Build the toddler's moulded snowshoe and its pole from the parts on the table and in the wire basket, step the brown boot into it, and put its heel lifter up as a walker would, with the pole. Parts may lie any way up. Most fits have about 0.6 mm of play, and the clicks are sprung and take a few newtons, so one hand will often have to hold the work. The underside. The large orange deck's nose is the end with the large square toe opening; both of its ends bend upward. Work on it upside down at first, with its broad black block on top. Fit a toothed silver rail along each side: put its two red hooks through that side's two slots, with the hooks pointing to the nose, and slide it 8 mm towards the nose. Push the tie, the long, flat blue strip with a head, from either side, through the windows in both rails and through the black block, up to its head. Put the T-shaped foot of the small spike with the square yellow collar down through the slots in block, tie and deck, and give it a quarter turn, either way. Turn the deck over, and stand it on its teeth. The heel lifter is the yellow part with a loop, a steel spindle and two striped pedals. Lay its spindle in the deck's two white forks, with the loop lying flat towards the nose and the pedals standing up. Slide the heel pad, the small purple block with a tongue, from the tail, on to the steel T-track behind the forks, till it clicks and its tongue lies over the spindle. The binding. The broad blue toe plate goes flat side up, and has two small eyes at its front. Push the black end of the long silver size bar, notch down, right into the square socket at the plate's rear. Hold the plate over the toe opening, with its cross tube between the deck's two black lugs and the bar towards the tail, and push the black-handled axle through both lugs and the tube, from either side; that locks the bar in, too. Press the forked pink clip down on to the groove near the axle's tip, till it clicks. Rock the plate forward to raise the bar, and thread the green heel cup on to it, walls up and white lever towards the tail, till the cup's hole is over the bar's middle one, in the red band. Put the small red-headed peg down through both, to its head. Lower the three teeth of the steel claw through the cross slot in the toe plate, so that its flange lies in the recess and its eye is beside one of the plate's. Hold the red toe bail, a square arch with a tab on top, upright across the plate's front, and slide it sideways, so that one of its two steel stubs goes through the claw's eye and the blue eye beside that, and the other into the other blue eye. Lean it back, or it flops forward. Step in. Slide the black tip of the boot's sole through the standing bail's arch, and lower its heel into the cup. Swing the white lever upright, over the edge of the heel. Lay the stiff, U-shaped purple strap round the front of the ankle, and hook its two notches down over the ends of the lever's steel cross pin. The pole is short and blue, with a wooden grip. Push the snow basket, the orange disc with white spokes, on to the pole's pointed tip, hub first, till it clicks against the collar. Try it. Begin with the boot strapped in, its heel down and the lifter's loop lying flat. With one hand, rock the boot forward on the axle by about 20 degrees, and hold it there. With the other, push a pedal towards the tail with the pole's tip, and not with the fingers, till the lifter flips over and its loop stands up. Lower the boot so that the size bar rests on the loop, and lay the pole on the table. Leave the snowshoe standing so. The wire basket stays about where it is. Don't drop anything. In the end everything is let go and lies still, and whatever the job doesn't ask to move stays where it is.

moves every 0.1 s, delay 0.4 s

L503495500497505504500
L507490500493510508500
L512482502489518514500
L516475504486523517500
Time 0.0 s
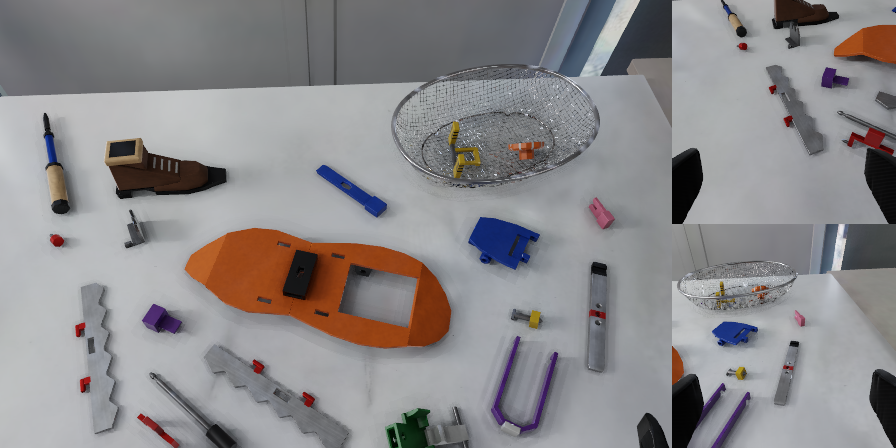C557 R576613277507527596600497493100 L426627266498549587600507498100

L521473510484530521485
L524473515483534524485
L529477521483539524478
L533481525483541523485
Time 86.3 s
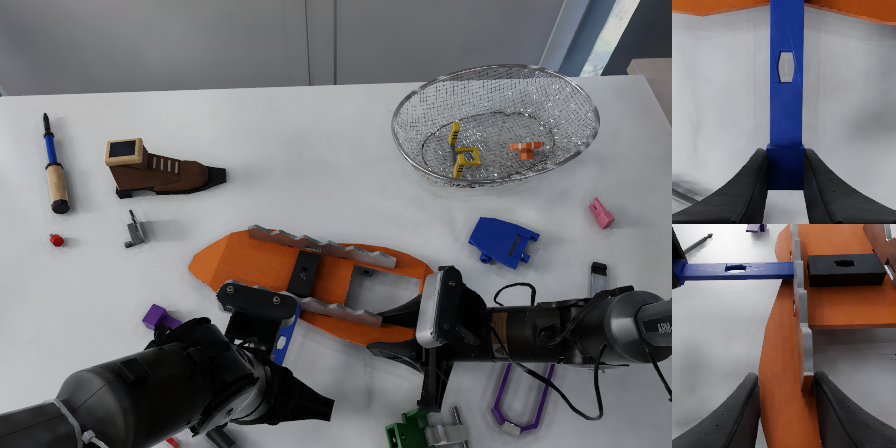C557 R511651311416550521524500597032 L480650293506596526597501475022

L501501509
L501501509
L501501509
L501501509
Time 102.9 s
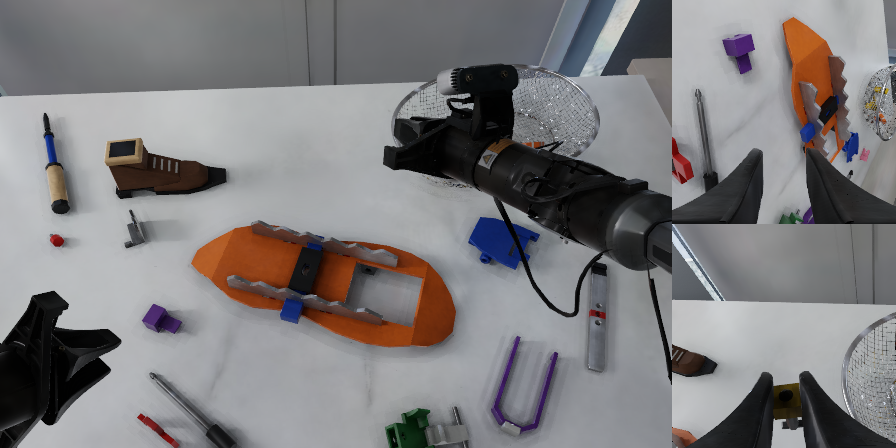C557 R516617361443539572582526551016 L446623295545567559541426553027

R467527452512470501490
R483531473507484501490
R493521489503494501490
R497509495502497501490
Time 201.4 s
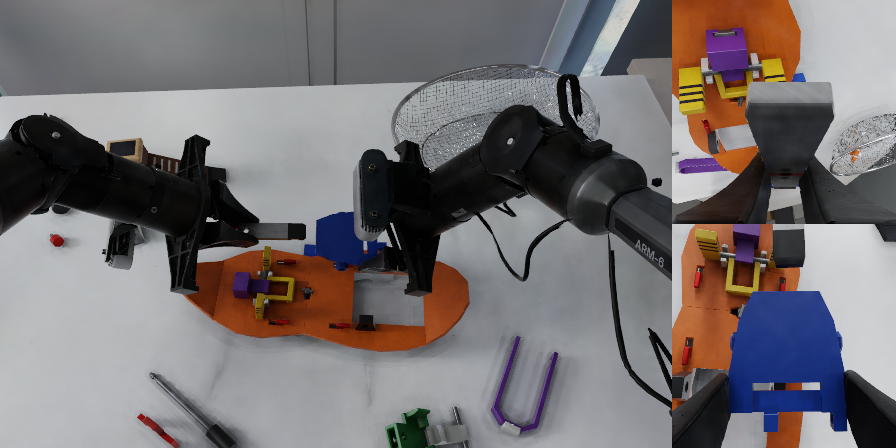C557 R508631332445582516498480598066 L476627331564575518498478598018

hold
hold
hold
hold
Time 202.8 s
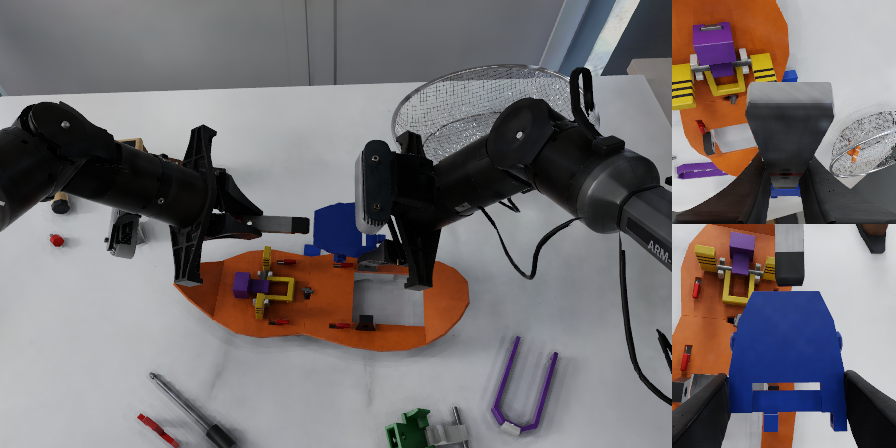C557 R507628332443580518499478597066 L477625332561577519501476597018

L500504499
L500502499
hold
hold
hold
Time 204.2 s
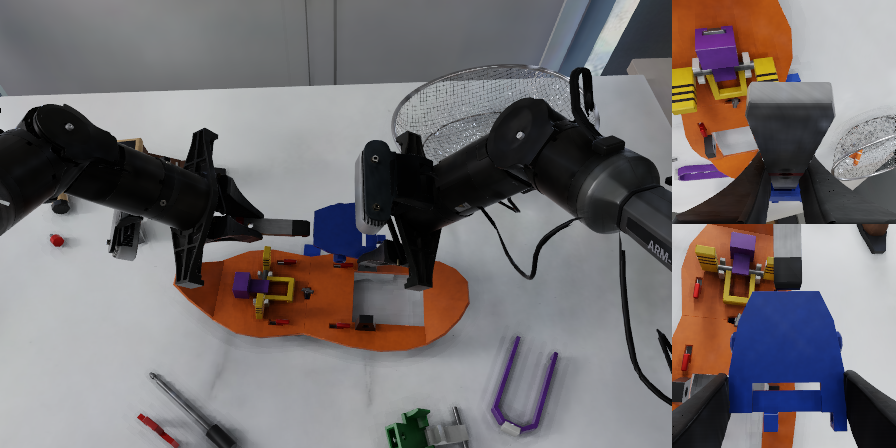C557 R507628332443580517499478598066 L477626332561578518501477597018

hold
hold
hold
hold
hold
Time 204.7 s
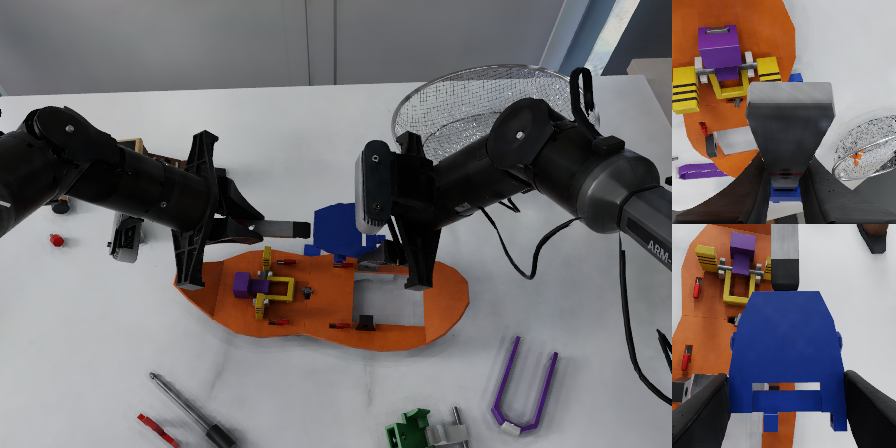C557 R507628332443580517499478598066 L478627331561577517501478597018

hold
L502499501
L504500501
L504500501
L504500502
L505500502
L505500502
L506500503
L509501503
L509501503
L511501503
L513501503
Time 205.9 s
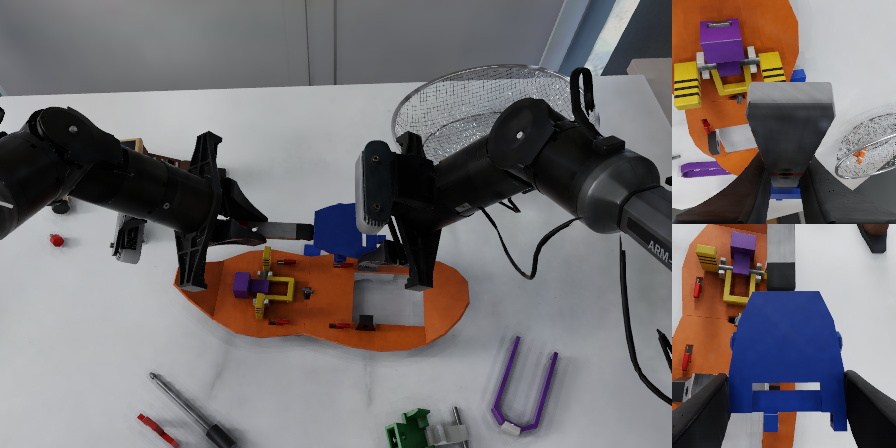C557 R507628332443580517499478598066 L479627331561577517501478598018

L512501502
R498500500 L514502501
L515501501
L512501502
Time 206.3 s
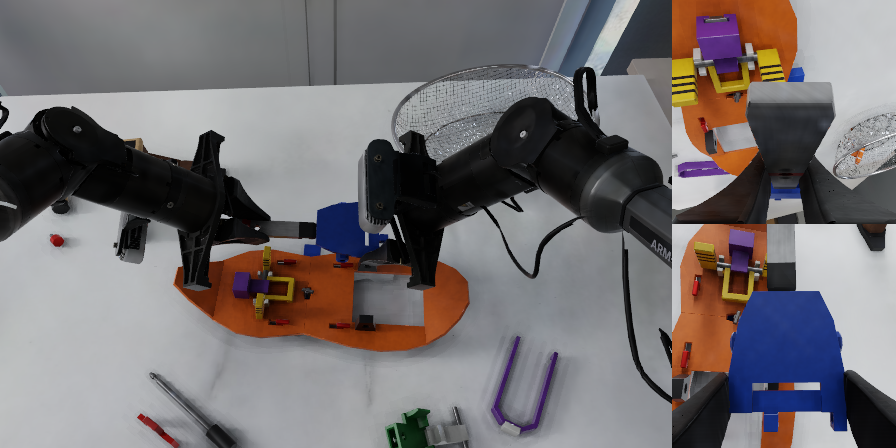C557 R508628332443580518499478598066 L480626331561577517500478597018

L511501503
R502500502 L511501504
R501500502 L510501504
R501500502 L510501504
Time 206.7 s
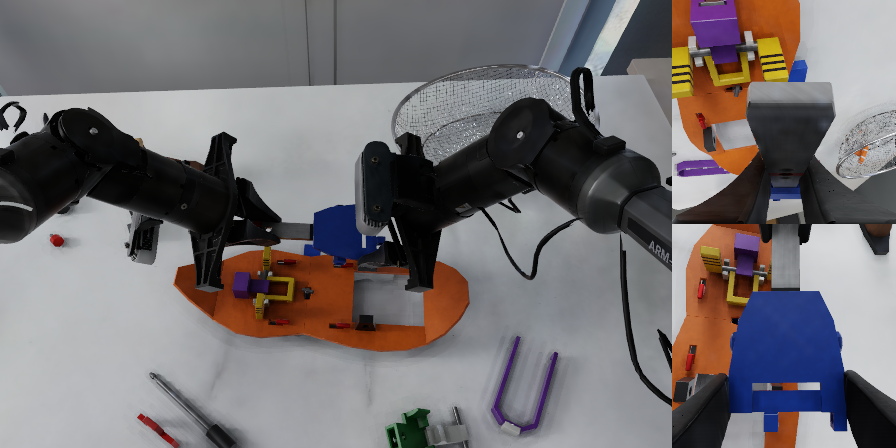C557 R507628331443580517498478598066 L483627331561577517501478598018

R501500502 L510501504
R501500502 L510501504
R501500502 L510501504
L511501504
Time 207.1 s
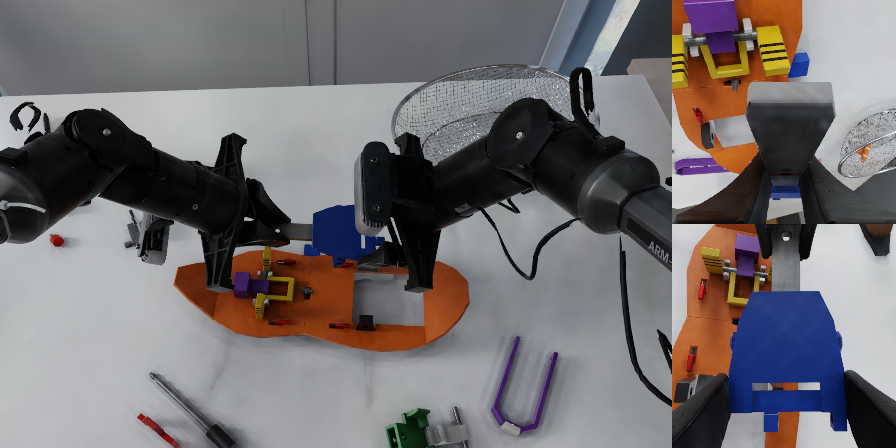C557 R507628331443580516498479598066 L485627331561577516501478598018

L510501504
L507501503
L504501503
L503501503
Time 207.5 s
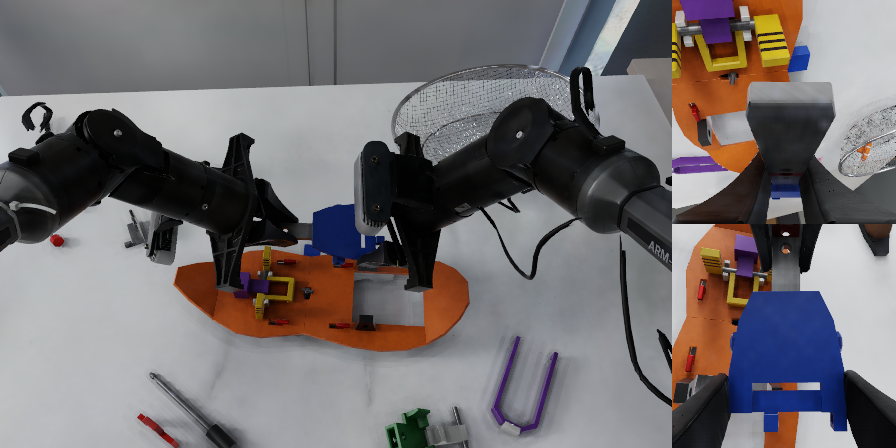C557 R507628331443580517498478598066 L487627331561577516501478598018

L503501503
L503501503
L503501503
L502501502
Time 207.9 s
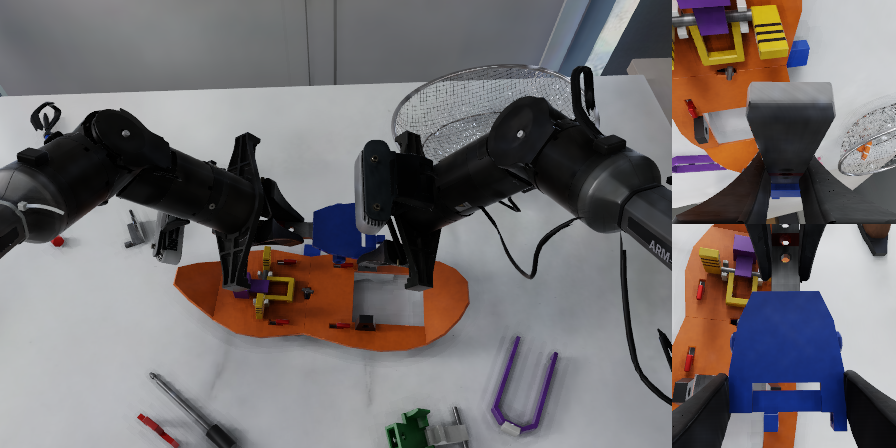C557 R507627331443580517498478598066 L489627331561577517501478598018

hold
R499500499
R499500499
hold
R499500499
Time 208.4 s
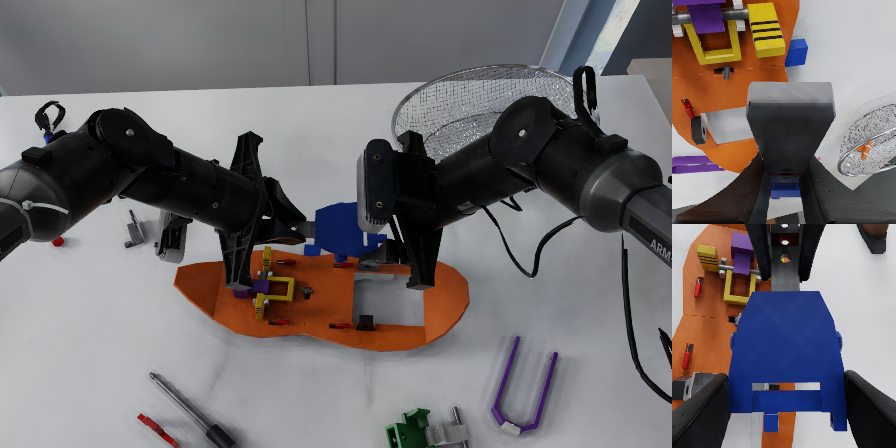C557 R507628332443580517499478598066 L489627332561577517501478598018

R500500499 L500499499500500499519
R501500499 L500498499500500499519
L490489497500500500516
L479480497
R508503490494501500490 L468468491501503502500
R515506482488502500490 L460461485502506504500
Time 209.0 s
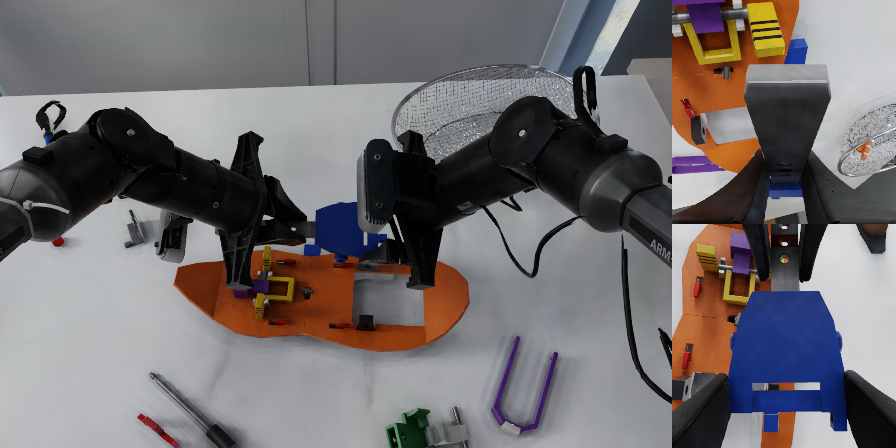C557 R507628332443580517499478598066 L490627332561577517501478598027

R522514472482504501490 L471479472506520510500
R526519466478505501490 L487499462511532516500
R518525475484504501490 L497516457515542519500
R508527486491502501490 L500523454515546520500
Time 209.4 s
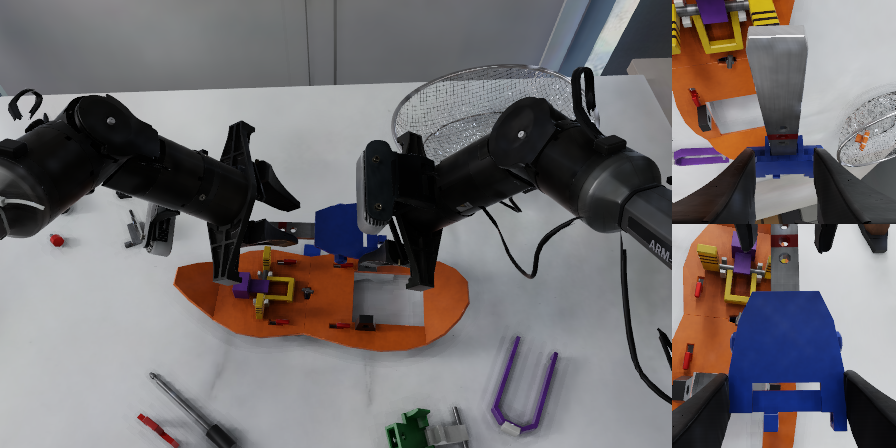C557 R508628331443581516499480598066 L486621330561577517504476597036

R502518494497501501490 L498524455514548520500
R501510498 L495523457514548519500
R500503499 L492522459513549518500
L490520461512549517500
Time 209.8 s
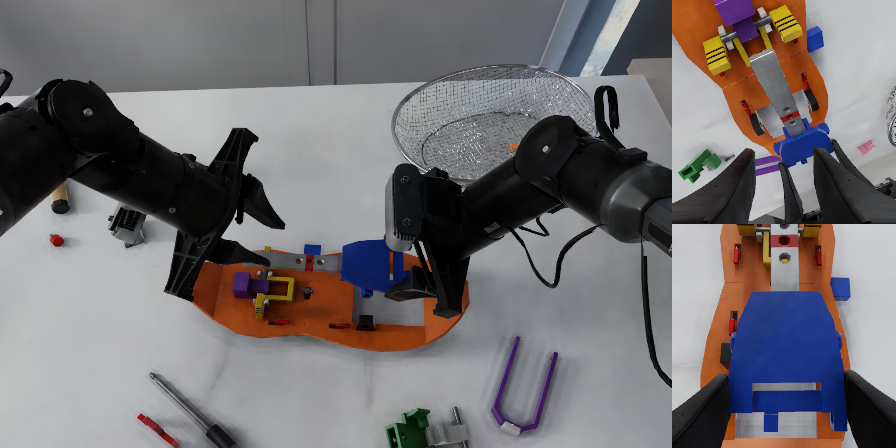C557 R515634324444583504503497600066 L483618321554583510532469589036

R500500498 L488518464511549517500
R500500498 L487517466510549516500
L485515468509550516500
L484515470508550516500
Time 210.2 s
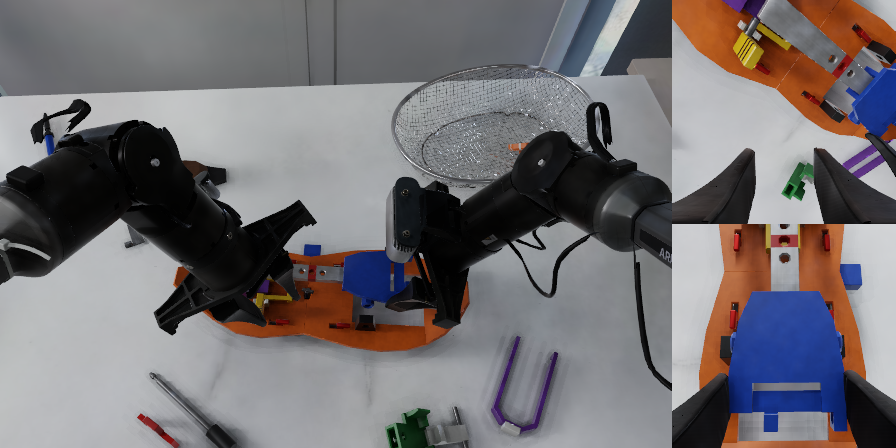C557 R516639323445583503504499600066 L485626306536593497583470547036

L483513472507550516500
L482511474506550516500
L481509477505550516500
L480508479504551516500
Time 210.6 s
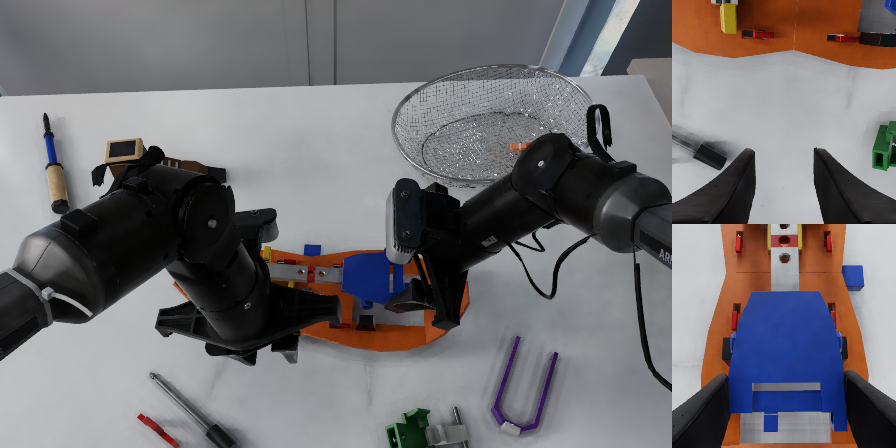C557 R515639322444583503504499600066 L484631295517598494598483491036

L480507482503551517500
L480505484502550517500
L480503486501550518500
L480502487501550518500
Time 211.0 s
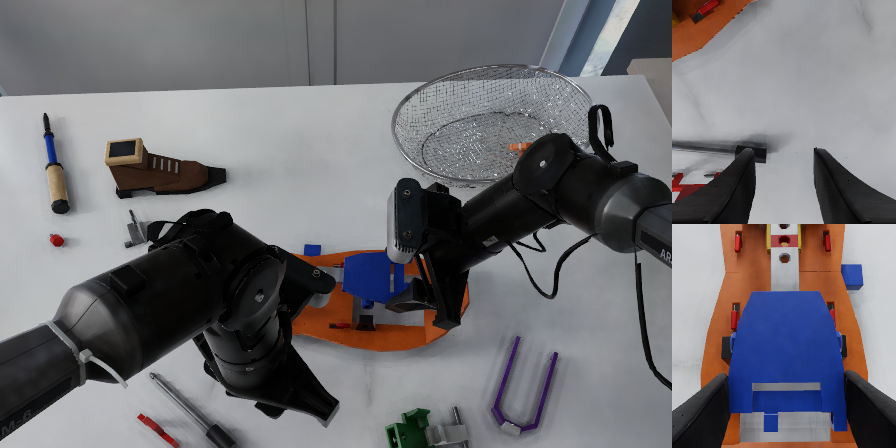C557 R515639323444583503504499600066 L482635287499600497579499439036

L481501490501549519500
L482501492501549519500
L484500494500549520500
L485499496500549521500
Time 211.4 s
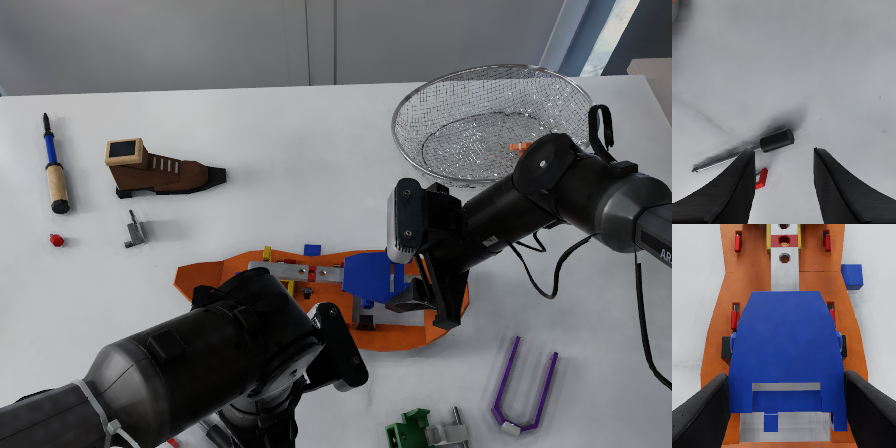C557 R516639323444583503504499600066 L479636282485599504539510408036

L487504499500544520500
L487510501500539518500
L486522505500524512500
L486531508500511507500
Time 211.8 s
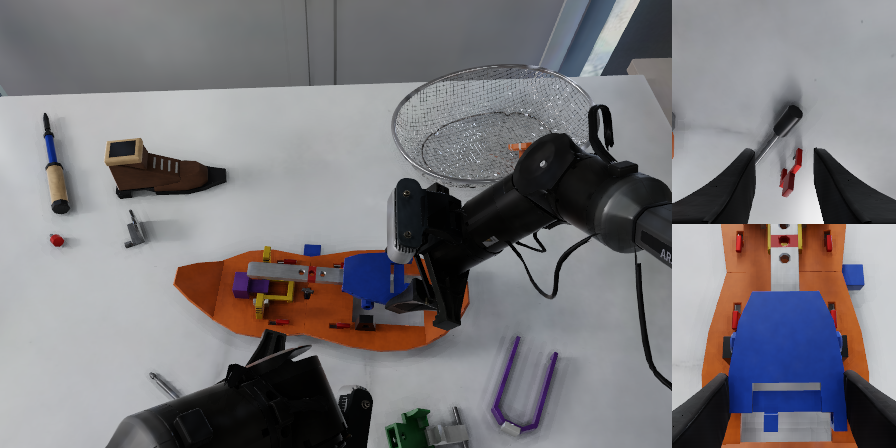C557 R515639322444583503504500600066 L476636278472594519474511404036

L488525507500503503500
L490515505
L491506504
L491504503
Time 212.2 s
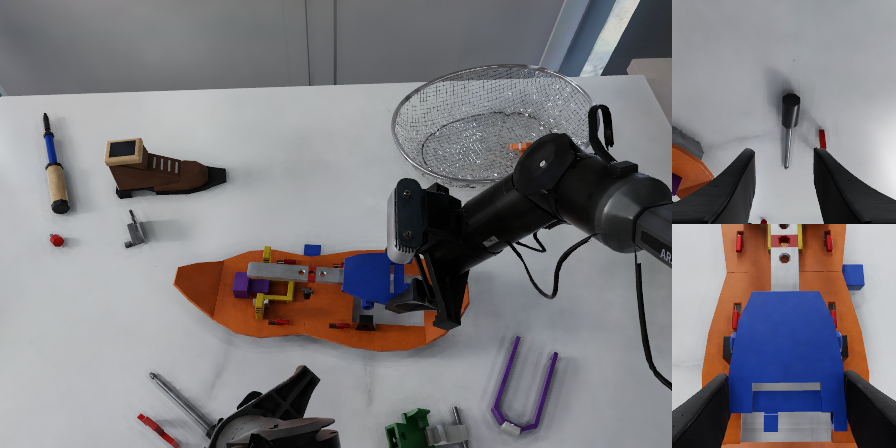C557 R515639322444583503504500600066 L474640278467589531438504422036

L490504502499498503500
L490504502499498503500
L491503502
L494502501
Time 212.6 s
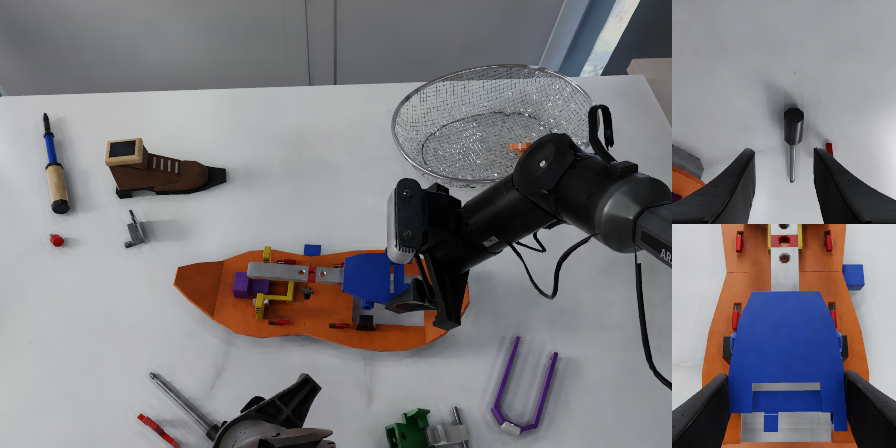C557 R515639322444583503504500600066 L474644279468589532435504424036

L496501500
L498500500
hold
hold
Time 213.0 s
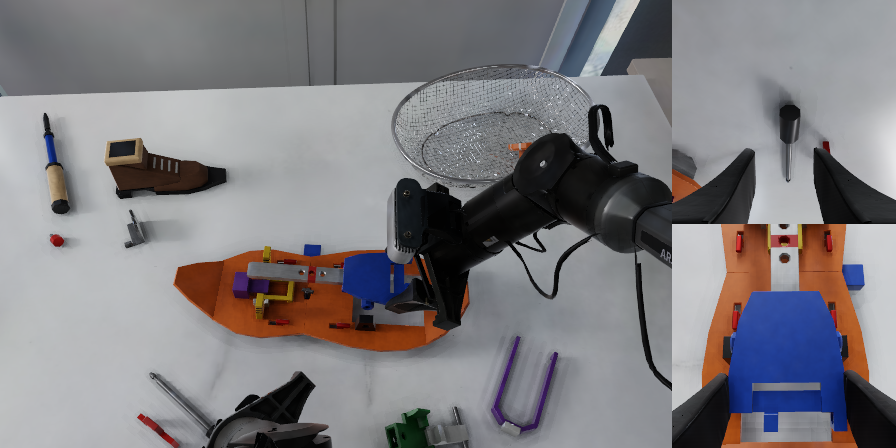C557 R515639322444583503504500600066 L472645279466589531437503423036

hold
L497509501
L496517502
L496521503
L499516503
L500513504
L500511504
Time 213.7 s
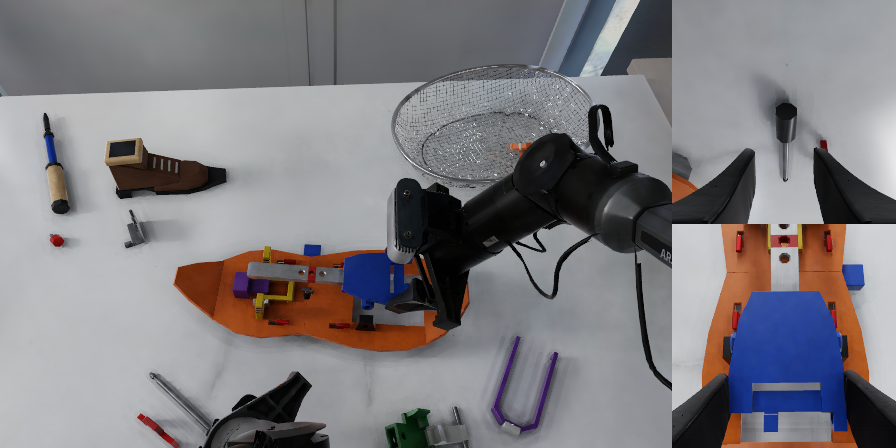C557 R515639322444583503504500600066 L471646280465589530437501423036

L500510504
L500509504
L500509504
L500508503
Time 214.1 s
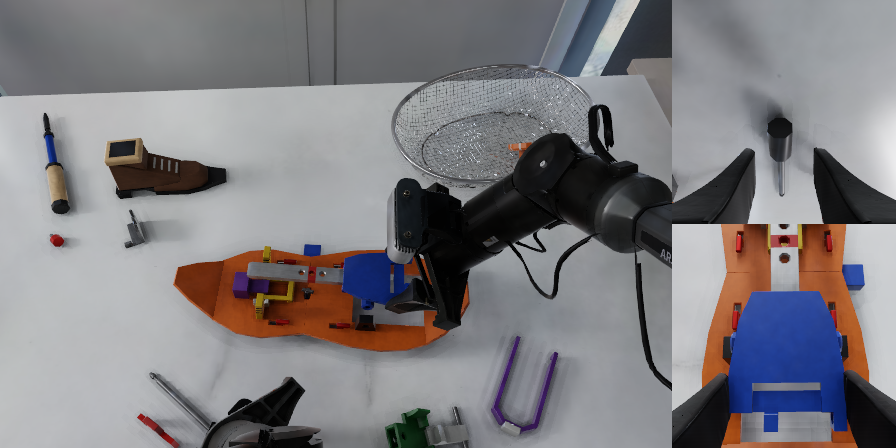C557 R515639322444583503504500600066 L469651280464588530437500423036

L501507502
L501506502
L502505502
L502503501
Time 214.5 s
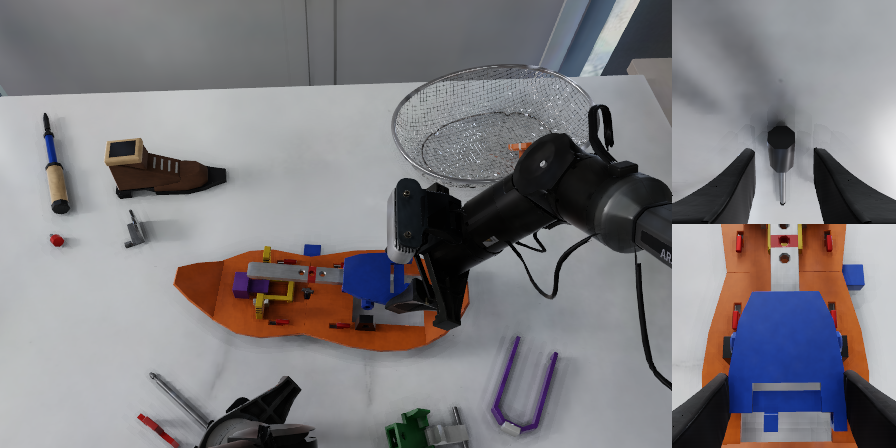C557 R515639322444583503504500600066 L468654281464588530437500423036

L503502501501500498464
L503501500501500498464
L503501500500500498479
L503501499500500498486
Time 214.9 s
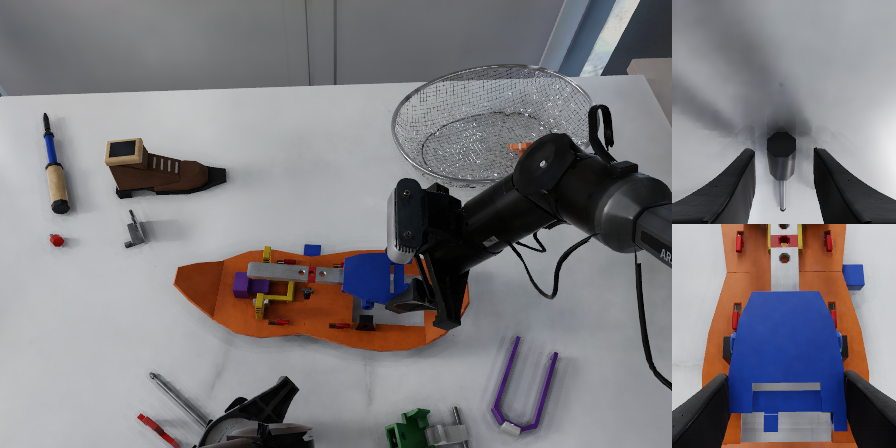C557 R515639322444583503504500600066 L467655282464588530437500423036

L503501500500500499486
L503501500500500499486
L502501499
L502501500
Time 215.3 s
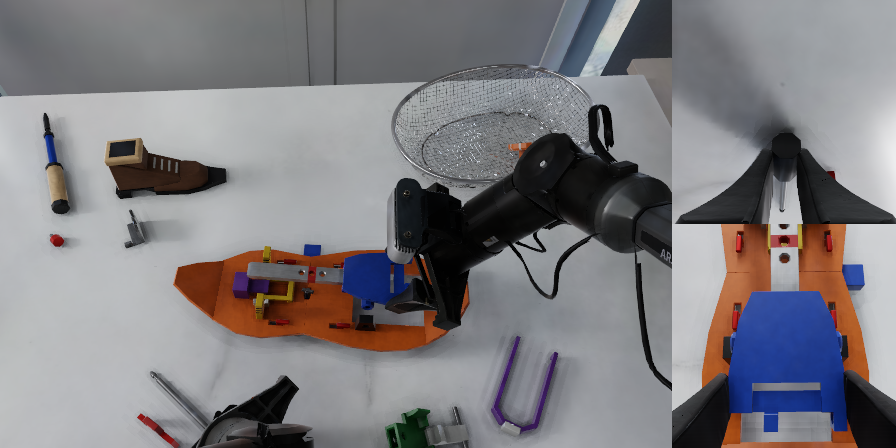C557 R515639322444583503504500600066 L467655282464588530437501423015

hold
L501486500
L501472500
L503449501502502499490
L503431502503503500490
L520435508512516494490
L538447512519528489490
L556468505521539485490
L567482497519545483490
L571502475511548485490
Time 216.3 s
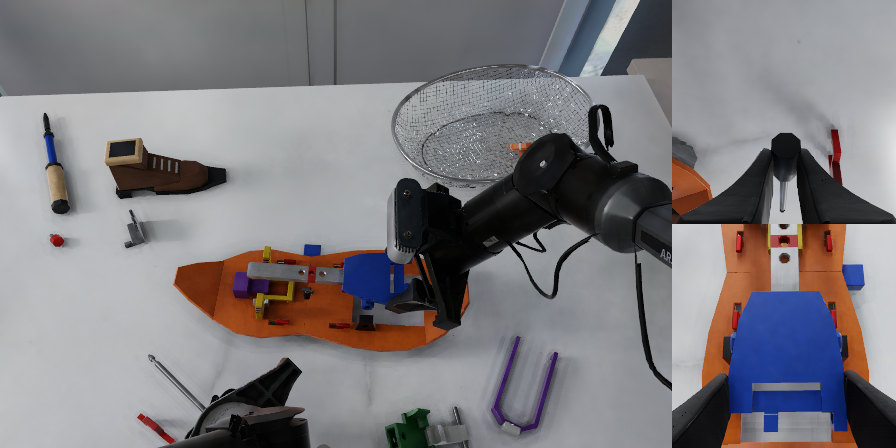C557 R515639322444583503504500600066 L470642283469589534434506425015

L570515459505550488490
L554526465501541493490
L538532479499531496490
L520528498499517499490
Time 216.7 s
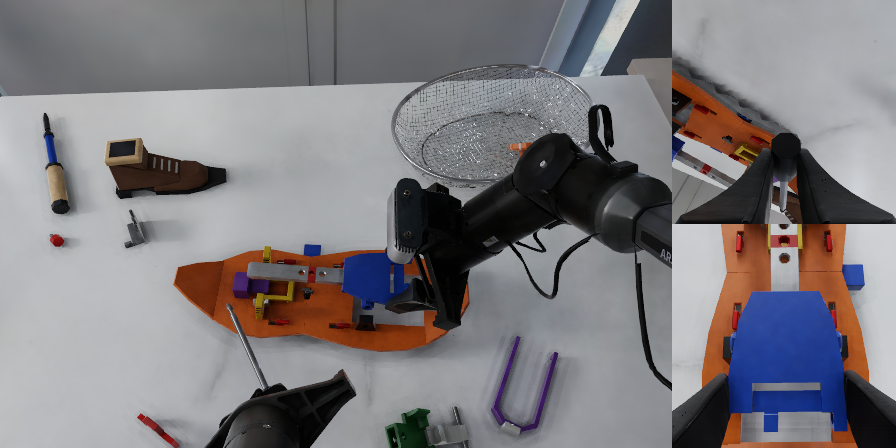C557 R515639322444583503504500600066 L487633285501582558413529461015

L509521512501507500490
L503510514
L501502510
L501497506
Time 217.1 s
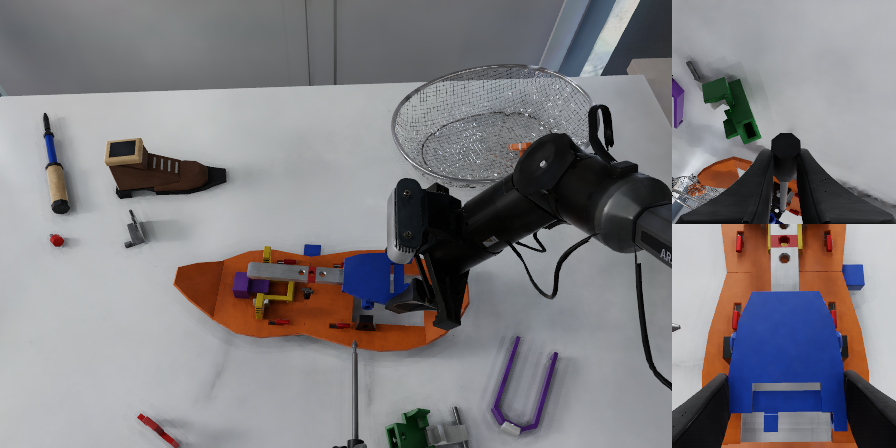C557 R515639322444583503504500600066 L505642275534580549407538502015

L501496504
L501497504
L501496504
L501497504
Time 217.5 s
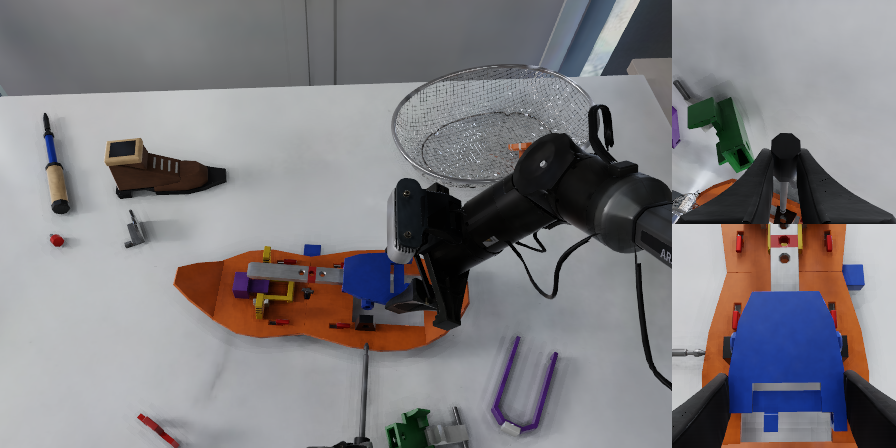C557 R515639322444583503504500600066 L506647277536580548407537506015

L500497504
L500497503
L500497503
L500498502
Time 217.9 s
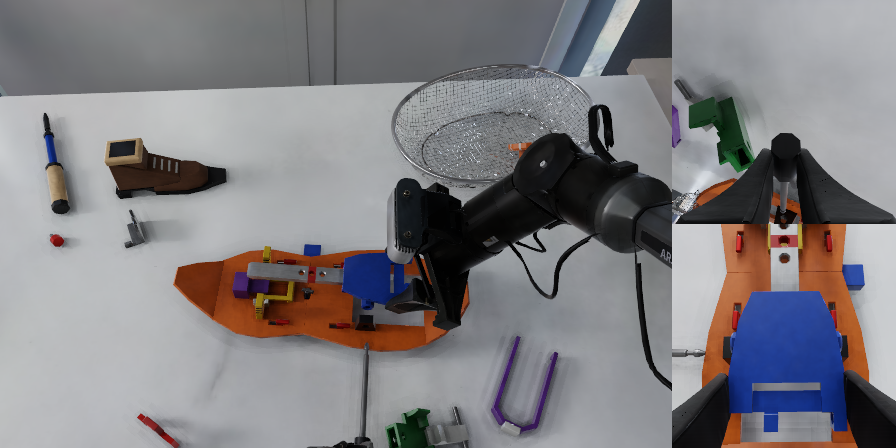C557 R515639322444583503504500600066 L506647277536580548408538506015

L500498502
hold
hold
hold
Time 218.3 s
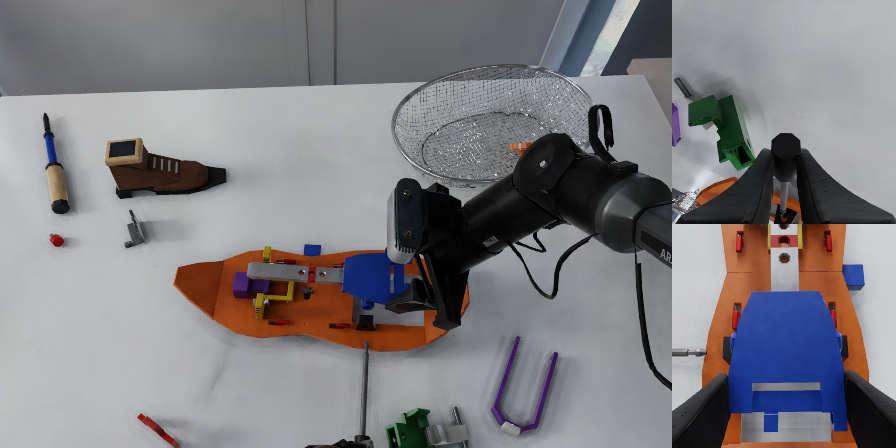C557 R515639322444583503504500600066 L506647278536580548408538506015

hold
R500503500
R500506500
R500508500
R500507501
R500506502
R500505503
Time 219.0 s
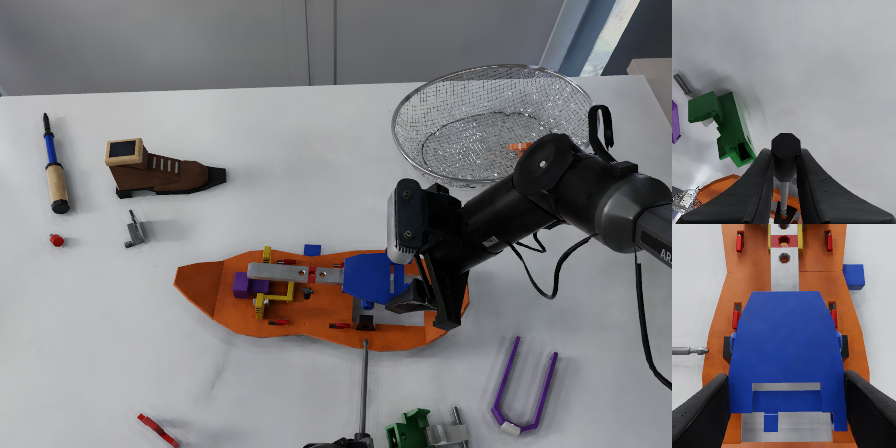C557 R515639322444583503504500600066 L506647278536580549408538506015

R500505503
R500505502
R500505502
R500504502
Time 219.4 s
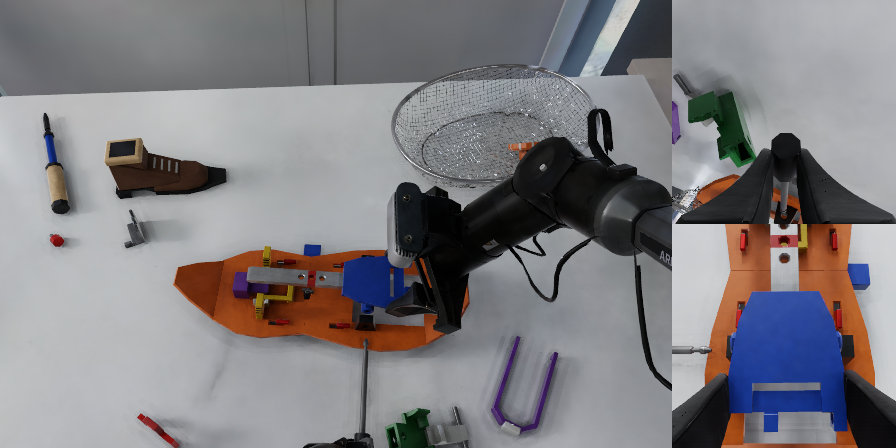C557 R515640322443582502503500600066 L506647278536580549408538506015

R500502501
hold
hold
hold
hold
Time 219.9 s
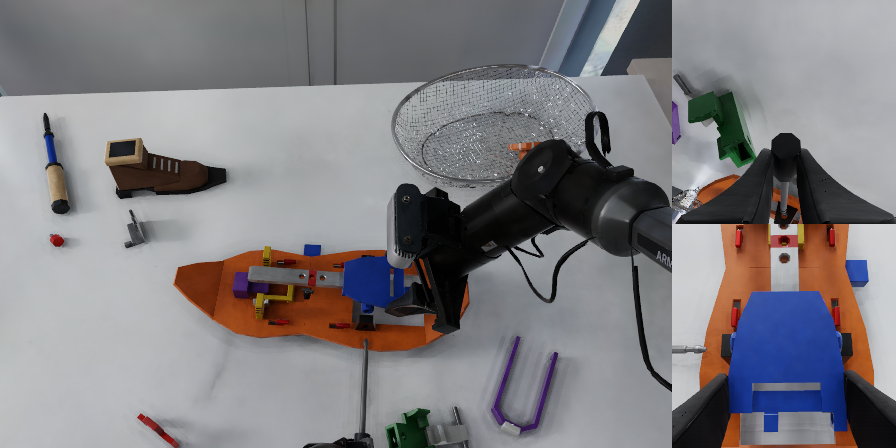C557 R516641322444583503504500600066 L506647278536580549408538506015

R499500499499500501490
R500501500
R500503500
R501503500
R501503500
R501503500
R502504500
R502507501
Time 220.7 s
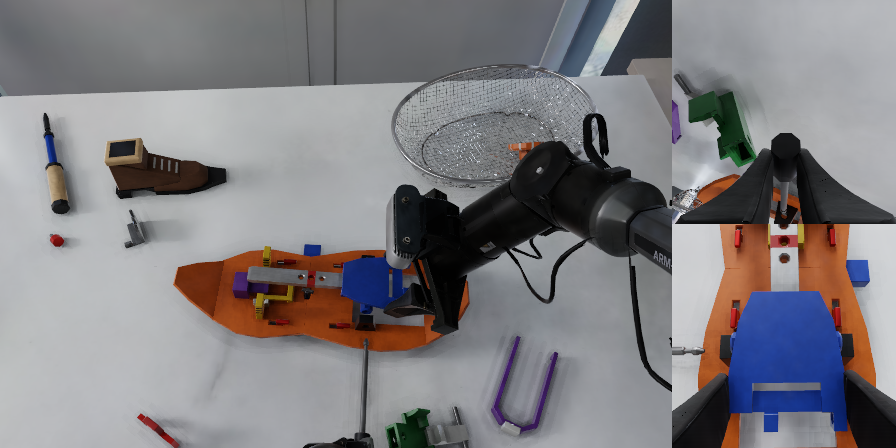C557 R515642322443582502504500600066 L506647278536580549408538506015

R502509501
R502507500
R502506500
R501507500
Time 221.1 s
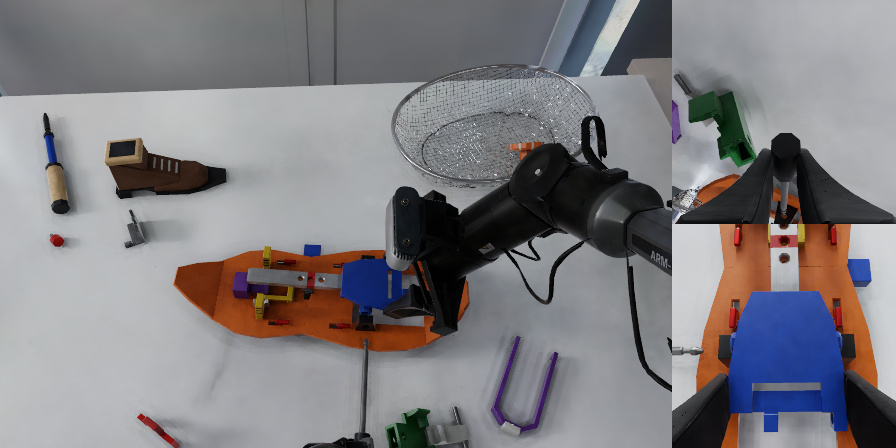C557 R515643322443582502504500600066 L506647278536580549408538506015

R501506500
R501504500
hold
hold
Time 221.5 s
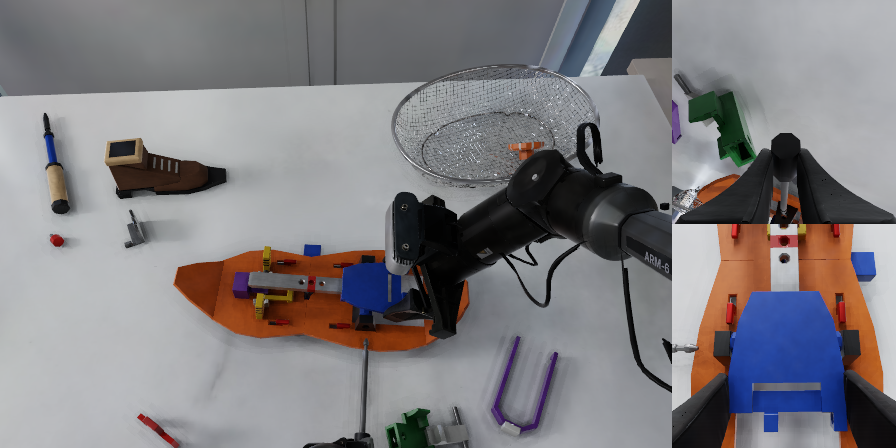C557 R515645322443582502504500600066 L506647278536580549408538506015

hold
L500500503
L500501506502499499490
L501501508
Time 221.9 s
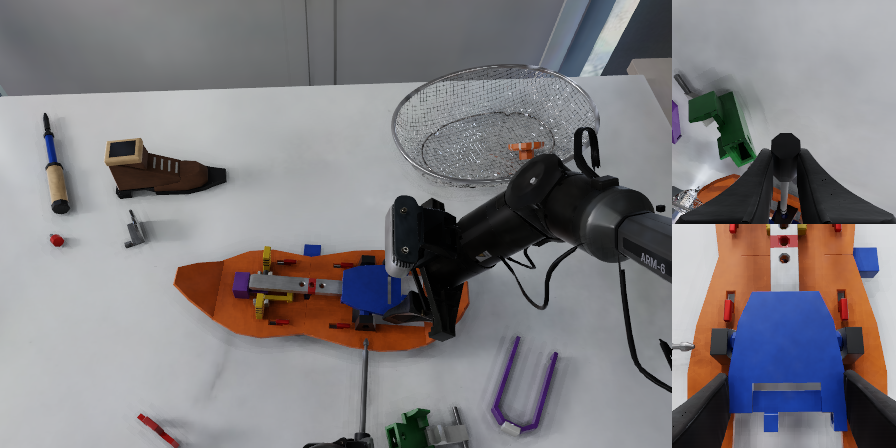C557 R515646322443582502504500600066 L506647278536580549408538506015

L501501505
L499503503
L499504501
L499504500
L500504500
L500504500
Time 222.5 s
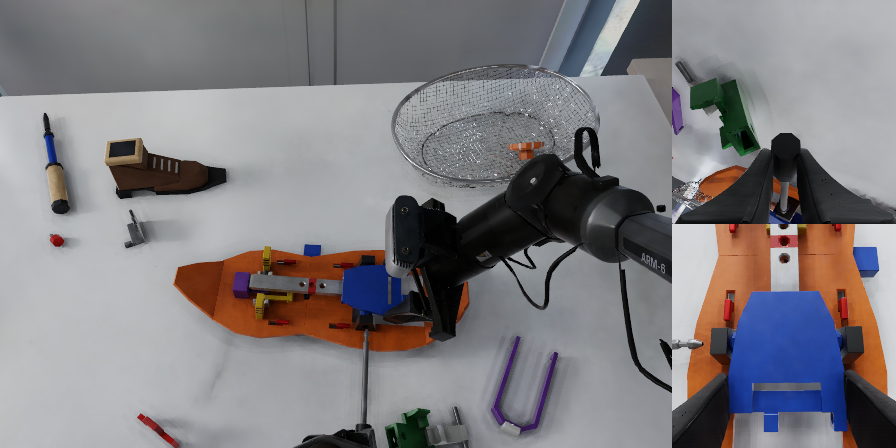C557 R515646322443582502504500600066 L506646280537578551408539506015

L500504500
L500502500
L500501500
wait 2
L500501500
